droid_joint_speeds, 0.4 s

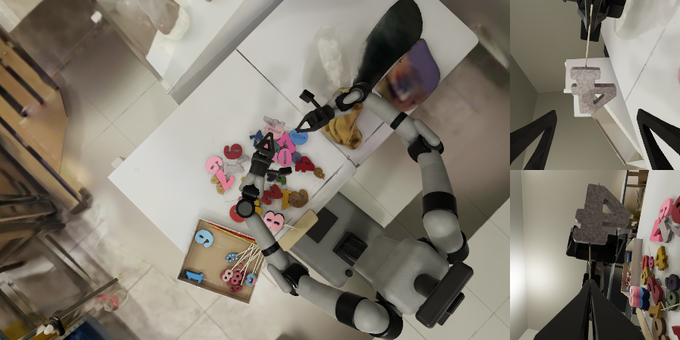R joints -38 43 -28 -64 104 67 -57, 527 -170 182, 32 93 19, 12 16 -98, 1. L joints -35 12 -22 -72 -57 -50 -12, 588 -77 188, 34 -93 -14, -4 13 -99, 86. Camera 517 95 1366, 3 -5 -100, -78 -63 0

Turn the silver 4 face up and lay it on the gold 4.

[0.00, 0.00, 0.00, 0.00, 0.00, 0.00, 0.00, 1.00, -0.11, -0.29, 0.05, 0.38, -0.27, -0.08, 0.17, 0.04]
